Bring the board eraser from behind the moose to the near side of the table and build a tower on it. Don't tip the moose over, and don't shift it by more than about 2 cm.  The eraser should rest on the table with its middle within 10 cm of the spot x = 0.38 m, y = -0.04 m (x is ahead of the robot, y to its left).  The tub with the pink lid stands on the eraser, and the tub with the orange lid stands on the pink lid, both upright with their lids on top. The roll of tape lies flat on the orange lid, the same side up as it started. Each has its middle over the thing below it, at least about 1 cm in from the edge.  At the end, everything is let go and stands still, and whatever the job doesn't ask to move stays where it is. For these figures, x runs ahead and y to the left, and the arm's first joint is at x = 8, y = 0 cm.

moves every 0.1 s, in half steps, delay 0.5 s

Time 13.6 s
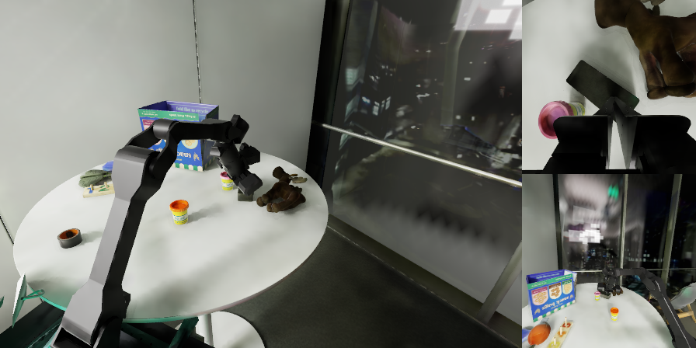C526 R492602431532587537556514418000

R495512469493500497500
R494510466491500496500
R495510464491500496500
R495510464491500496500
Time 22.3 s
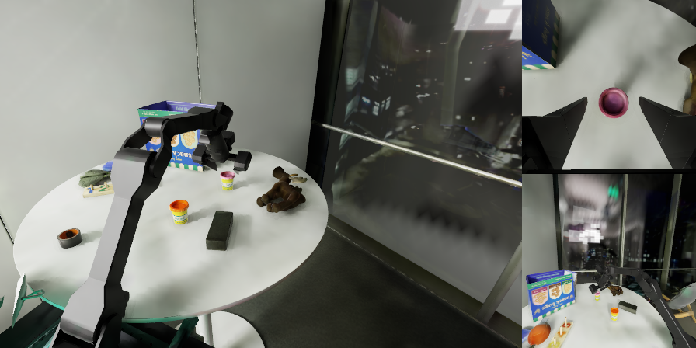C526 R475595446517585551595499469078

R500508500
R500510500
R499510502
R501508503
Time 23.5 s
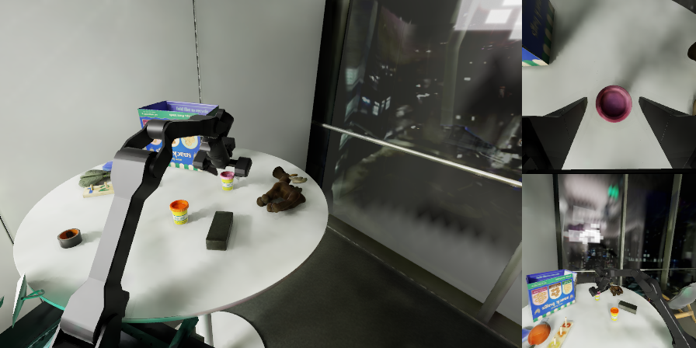C526 R476600447517584551595499469078

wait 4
R500502500500500500495
R500500500500500500495
R500500500500500500491
R500498500500500500491
R500502500500500500491
R499498502500500500491
R500502500499500502491
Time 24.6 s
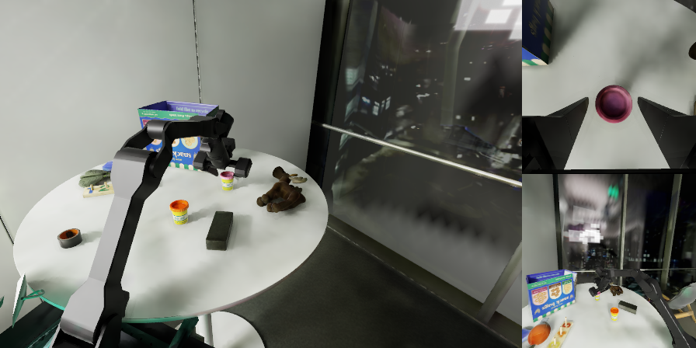C526 R476601446517584551595499469071

R500500500500500500491
R500500500500500500491
R500500500500500500491
R500500500500500500491
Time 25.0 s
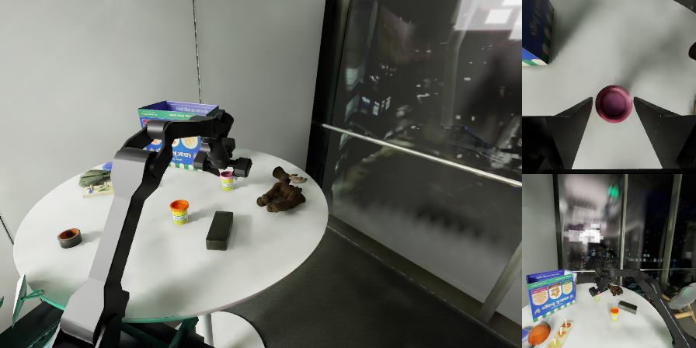C526 R476600447517584551595499469050

R500500500500500500495
R500500500500500500495
R500486496500500500495
R501472489500502500506
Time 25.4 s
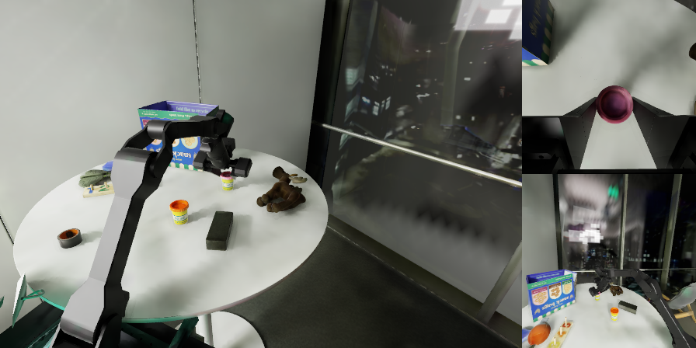C526 R476600447517585551595499469048

R502454454500506500500
R503444424500510500500
R506442410500512500500
R503442410500512500500
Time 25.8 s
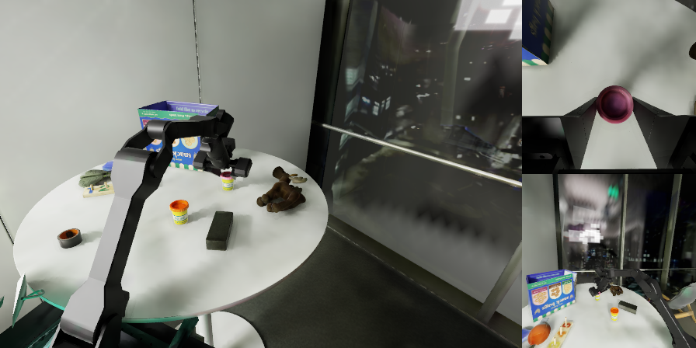C526 R476600446517585550595499469047

R503442410500510500500
R506442410500510500500
R503466433500508500500
R500492458500506500500
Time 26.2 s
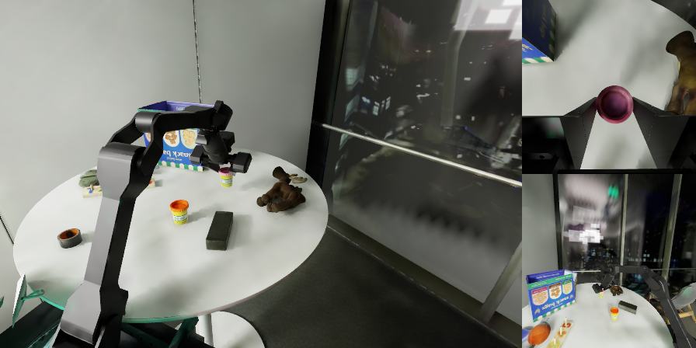C526 R476590434520585549593499464048

R501506470500504500500
R501502470502504501500
R503500470502504501500
R500502471500504500500
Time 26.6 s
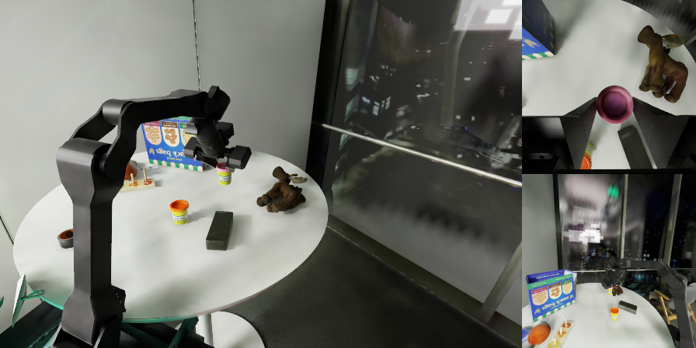C526 R477579417523585548591499458048

R500504471
R500502471500504500500
R502504472502504501500
R502506472502506501500
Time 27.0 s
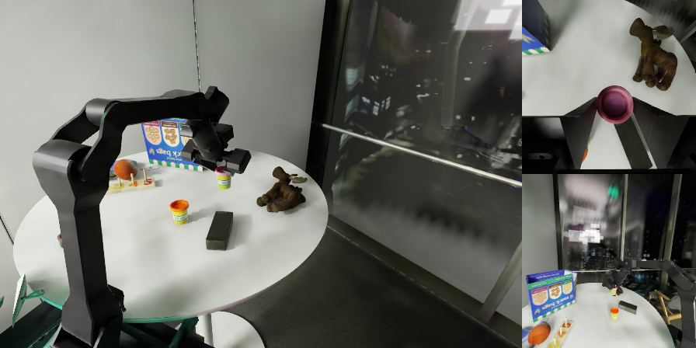C526 R478580411524585547590499456048

R502510472
R500508471501504498500
R500508471
R502508472500504500500
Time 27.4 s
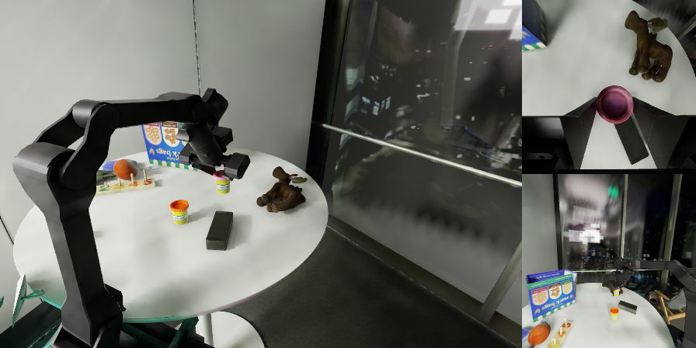C526 R478581405525585546589499454048

R502508472
R501508474500504500500
R501512476
R501514476
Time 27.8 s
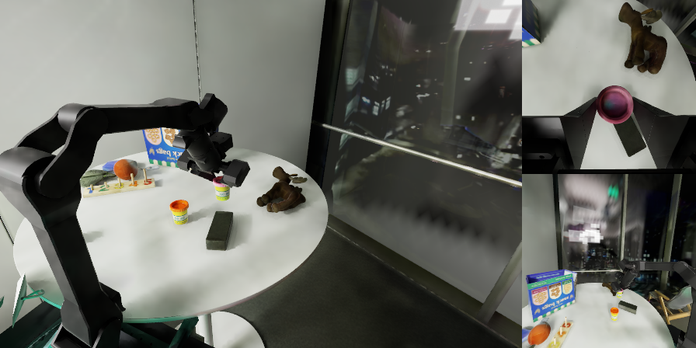C526 R478583400527585546587499451048

R500514478
R501510479500502500500
R501510480
R502510483
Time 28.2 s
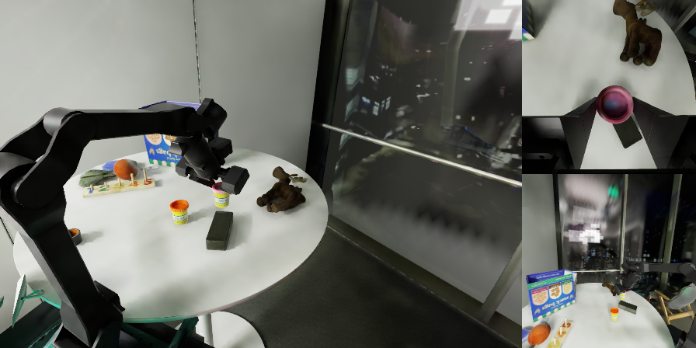C526 R478585394528585545586499449048

R501508485
R499508488
R502508487
R501506489501502498500
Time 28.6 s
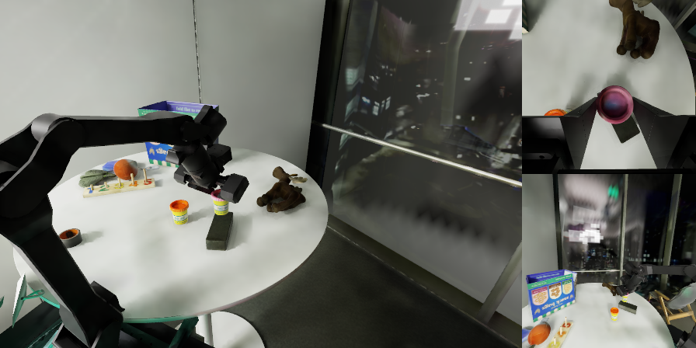C526 R479587390528585544585499448048

R500504491
R499504493
R500504491
R502504492
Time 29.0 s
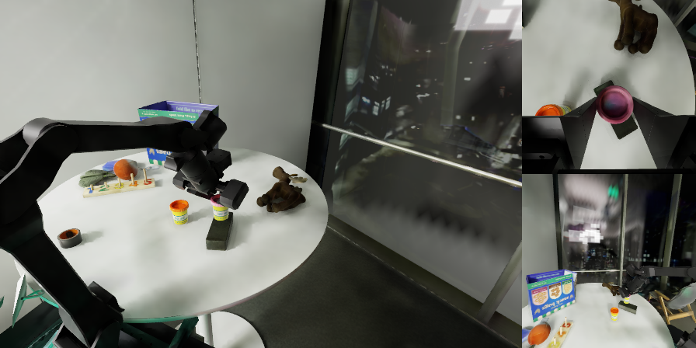C526 R479589387528585545585499448048

R500502496
R500504500
R500506500
R500508500
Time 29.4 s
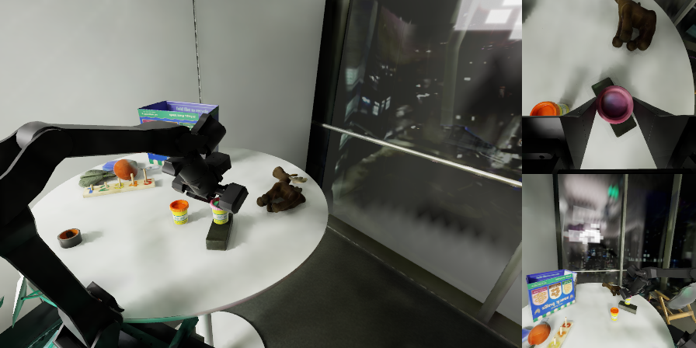C526 R479590385529585544585499447048

R500508500
R500506500
R500508500
R499508502
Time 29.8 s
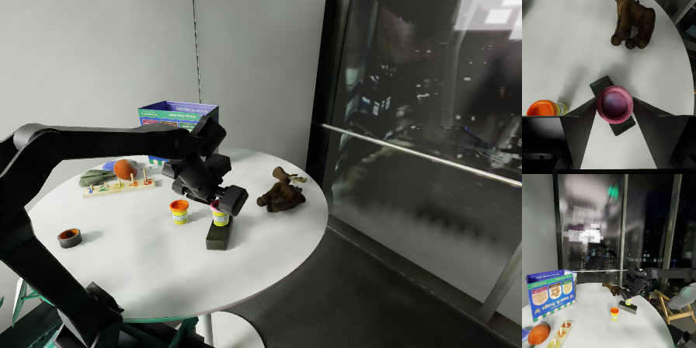C526 R479591384529585545585499447048

R500508500
R500506500
hold
hold
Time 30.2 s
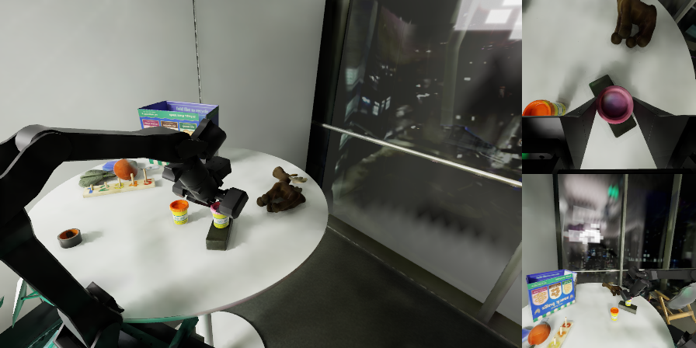C526 R479593384529585545585499447048

hold
hold
hold
R498502499499500502527
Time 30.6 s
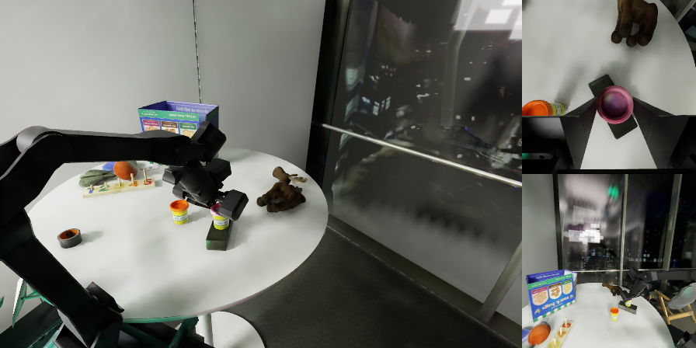C526 R479594385529584545585499447048

R500502500499500502527
R500500500500500500516
hold
hold
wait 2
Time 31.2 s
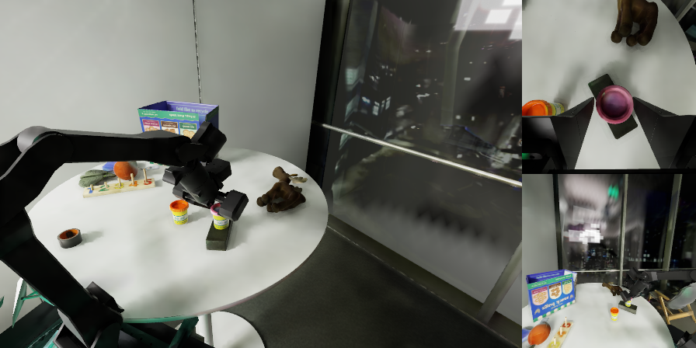C526 R479594384529585544585499447077

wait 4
R497476501500500500505
R495452502499498502505
R479446507496492503500
R464452514495488502500
R454458518493484501500
R454456518495484502500
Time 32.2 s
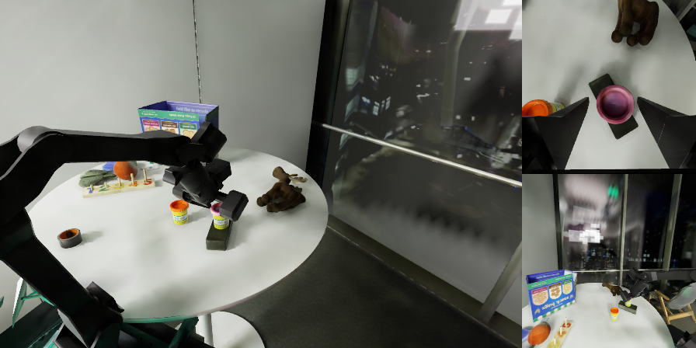C526 R479593385529585545585499447075

R473474509496492503500
R494492504
R500504500
hold
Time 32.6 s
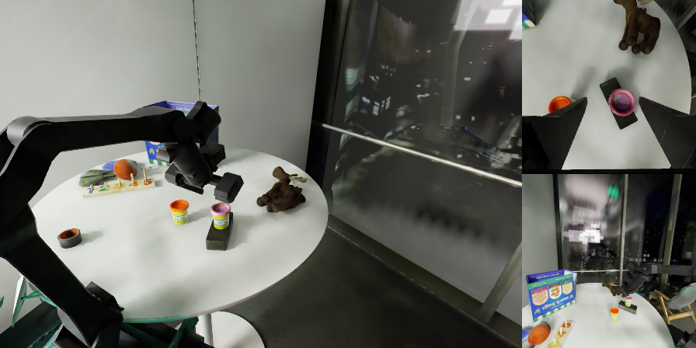C526 R473582387524586544589498454079

hold
hold
R477518516496490500500
R417556544487468505500
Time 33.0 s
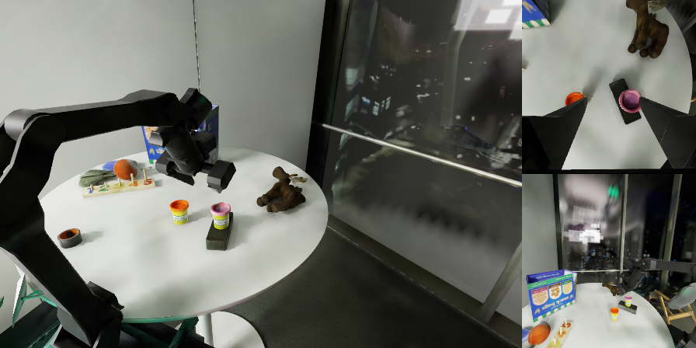C526 R469579388522587544590498457079

R366588558479452507500
R380578542481460507500
R441536516492480503500
R489508504
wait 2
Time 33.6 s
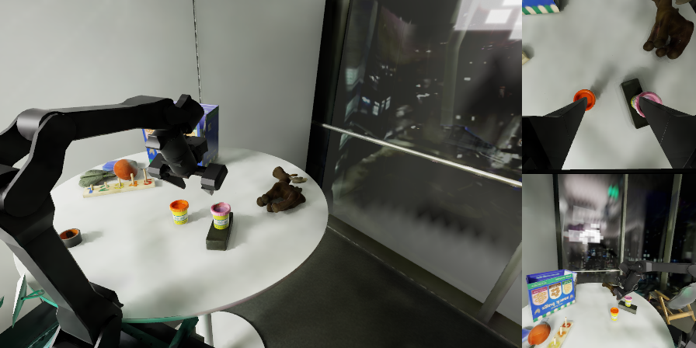C526 R455588395512591540597498474079

hold
hold
R500506500
R499512502
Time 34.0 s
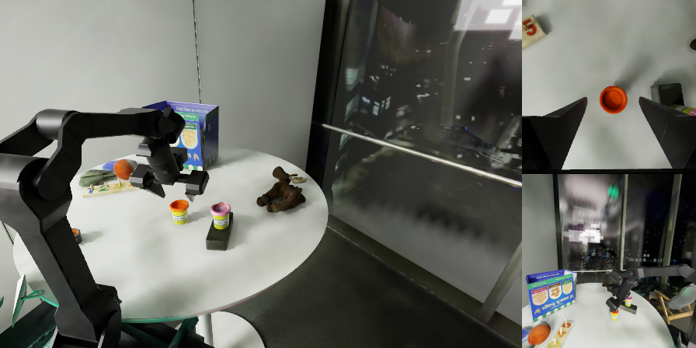C526 R447593397507592537599499483079

R500516500
R500514500
R500512500
R502510501
R500510500
R500510500
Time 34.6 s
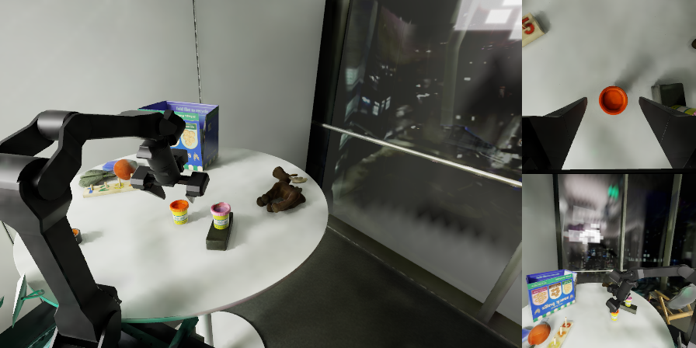C526 R447595397507592537599499483079

R499510502
R500510500
R500508500
R500508500
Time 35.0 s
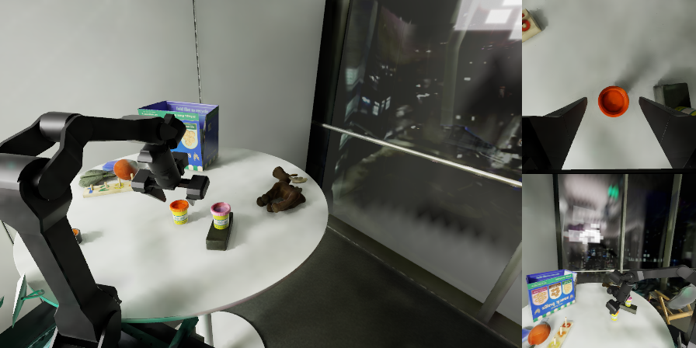C526 R448597397507592537599499483079

R500510500
R502510501
R500510500
R500508500
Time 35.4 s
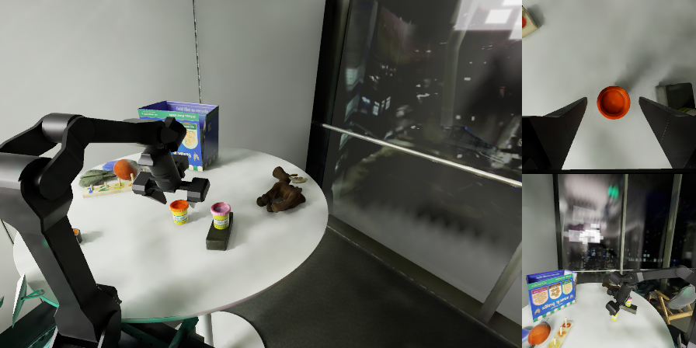C526 R448599397507592537599499483079

R500508500
R500506500
hold
hold
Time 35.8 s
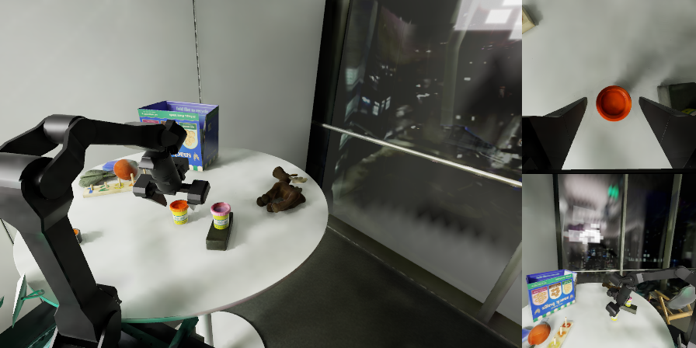C526 R448600398507592537599499483079

hold
R500500500500500500495
R500498500500500500495
R498502499498500499491
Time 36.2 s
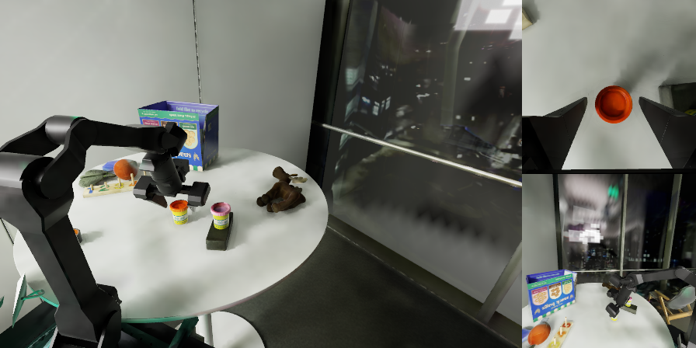C526 R448601398507592537599499483079

R500500500500500500491
R500500500500500500491
R500500500500500500491
R499498502500500500491
R500500500500500500491
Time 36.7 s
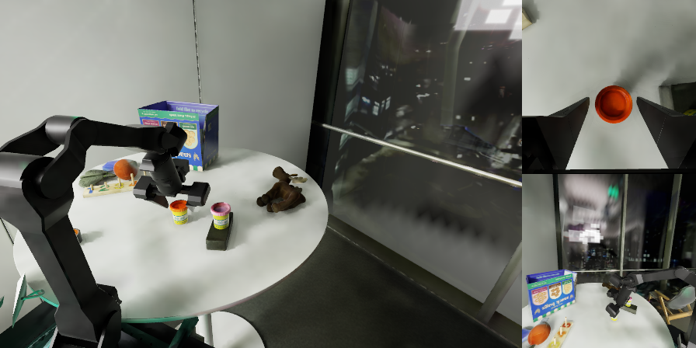C526 R448601398507593537599499483069

R500500500500500500491
R500500500500500500491
R500500500500500500491
R500500500500500500495
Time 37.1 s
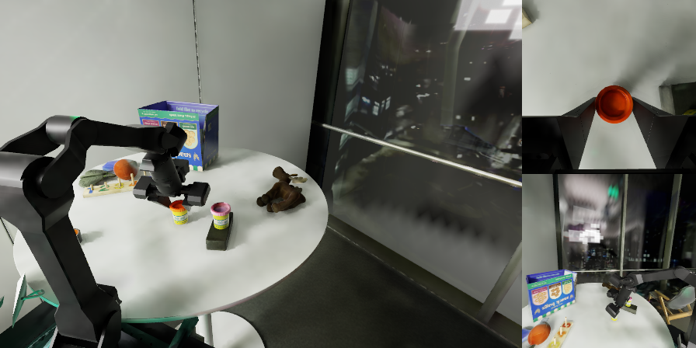C526 R448601398507593537599499483051

R500500500500500500495
R505486498500502500495
R509472495500504500506
R534446485500514500500
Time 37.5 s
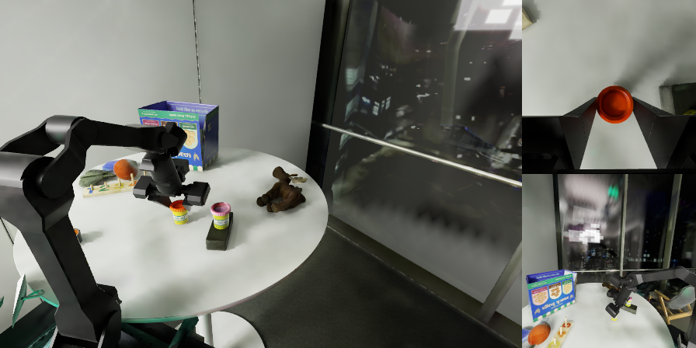C526 R447601398507593537599499483048

R553426477500524500500
R565418471500528500500
R565418471500526500500
R563418470502526501500
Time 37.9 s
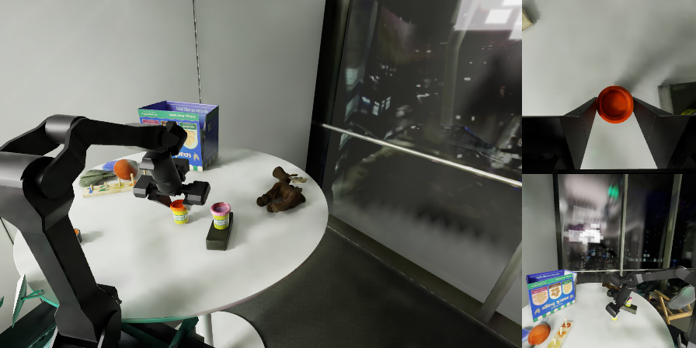C526 R448599397508593537598499482048

R563418470502528501500
R548454479500520500500
R531490486500510500500
R522508491500506500500
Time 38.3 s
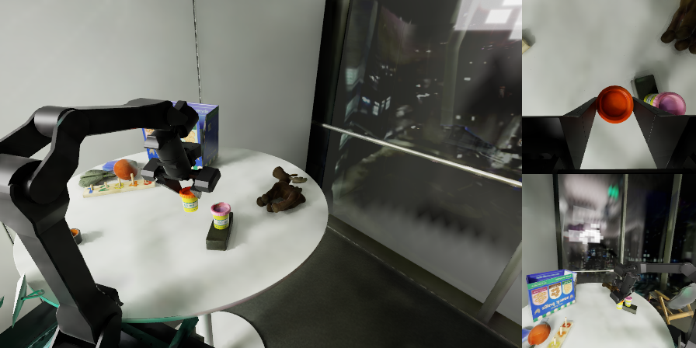C526 R460584392514593535594499466048

R520506492
R517504493500504500500
R517504493
R514504494500504500500
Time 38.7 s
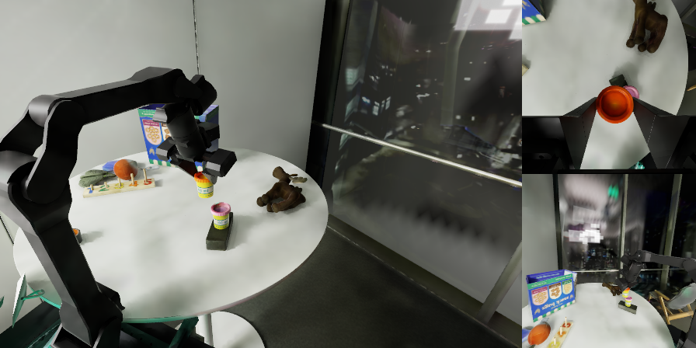C526 R470574388518593533588499453048

R514504494
R512502494500504500500
R511502496
R509504495
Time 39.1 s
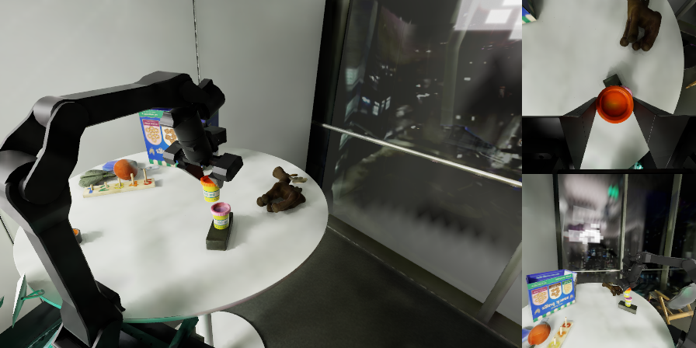C526 R474575386519593532587499450048

R509502495
R508502497500502500500
R508500497
R508500497
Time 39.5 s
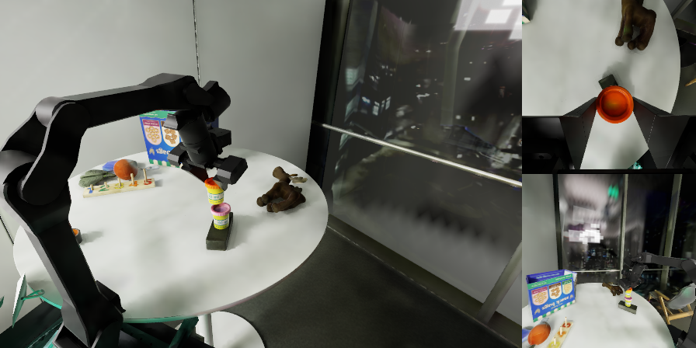C526 R476576385520593532586499449048

R508502497500502500500
R505502498
R503504499
R502508501
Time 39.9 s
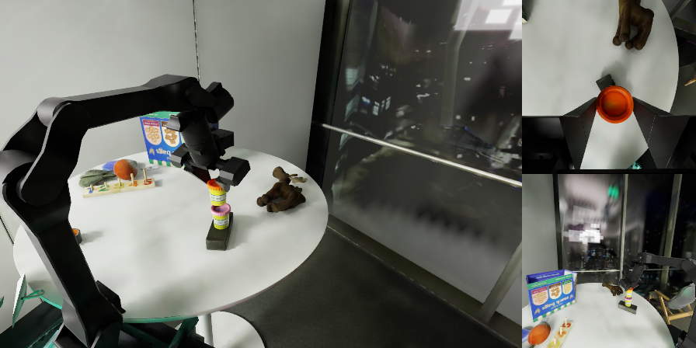C526 R478576384520593531585499448048

R500510500
R500508500
R500506500
R500504500
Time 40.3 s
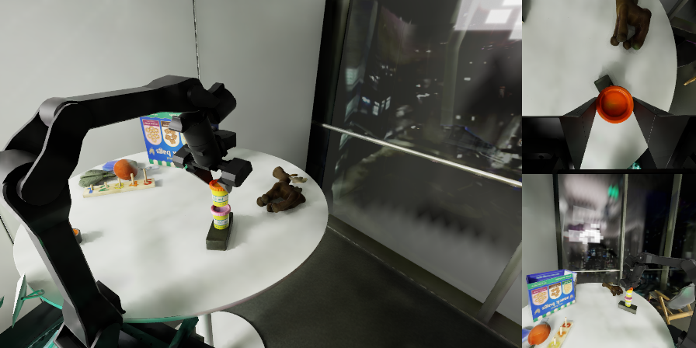C526 R479577384521593531585499447048

hold
hold
hold
hold
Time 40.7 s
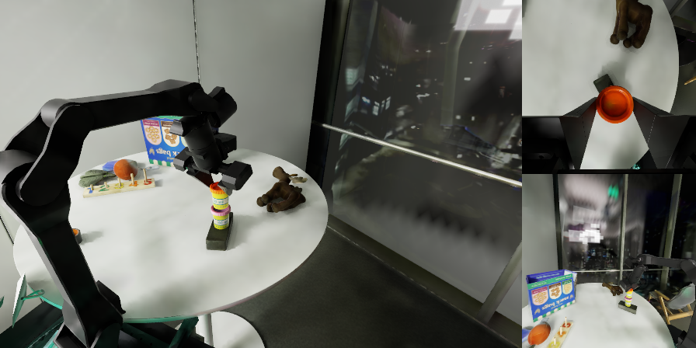C526 R479579384521593531585499447048

R501502503
R498506504
R499508502
R500508500
